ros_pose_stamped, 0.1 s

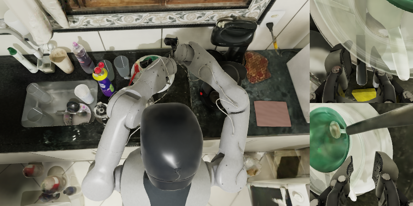R 620 -61 100, 32 36 -88, 14 -93 -33, 33. L 499 35 74, 14 26 -96, 38 -91 -19, 26. Camera 1 28 1105, 35 -1 -94, -4 -100 -1
right_pose: {position: {x: 0.6200, y: -0.0605, z: 0.1003}, orientation: {x: -0.968, y: -0.042, z: -0.174, w: 0.177}}
right_gripper: {position: 0.0327}
left_pose: {position: {x: 0.4992, y: 0.0347, z: 0.0743}, orientation: {x: -0.972, y: -0.183, z: -0.093, w: 0.114}}
left_gripper: {position: 0.0259}

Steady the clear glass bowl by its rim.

right_pose: {position: {x: 0.6199, y: -0.0604, z: 0.1004}, orientation: {x: -0.968, y: -0.042, z: -0.174, w: 0.177}}
right_gripper: {position: 0.0322}
left_pose: {position: {x: 0.4988, y: 0.0346, z: 0.0742}, orientation: {x: -0.972, y: -0.183, z: -0.092, w: 0.114}}
left_gripper: {position: 0.0248}
